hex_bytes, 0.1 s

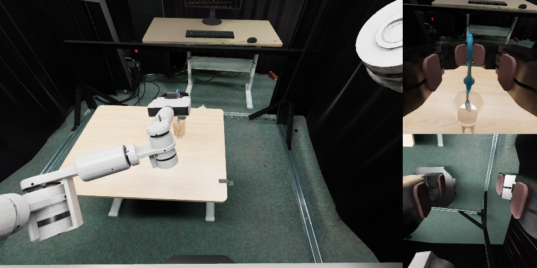R 502 339 193, -2 100 0, 100 2 -2, 101. L -115 582 783, 0 41 91, 100 -1 0, 16. Base. Camera 795, 0 74 67, 100 -1 0

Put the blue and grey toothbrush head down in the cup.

80080080080080080000072480F81A7FB7EF7FBD7C800800800
